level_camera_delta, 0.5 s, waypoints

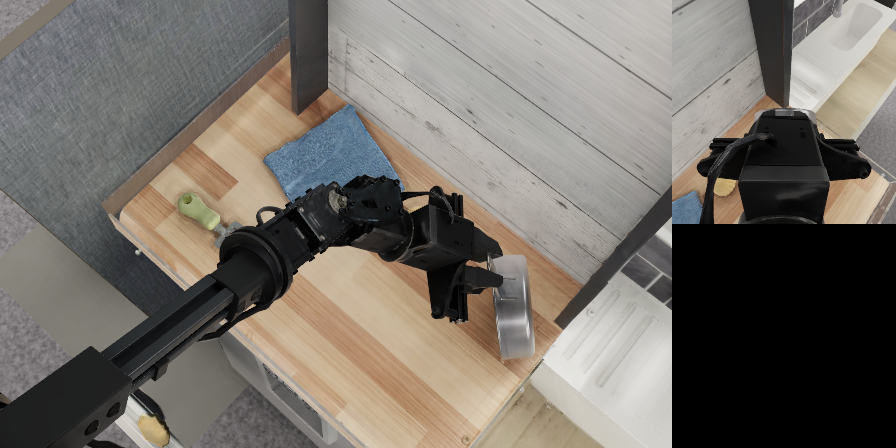R 113 611 216, 76 64 -1, -1 0 -100, 19. Camera 761, 0 93 38, 100 0 0

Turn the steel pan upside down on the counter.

R420556501500499510497
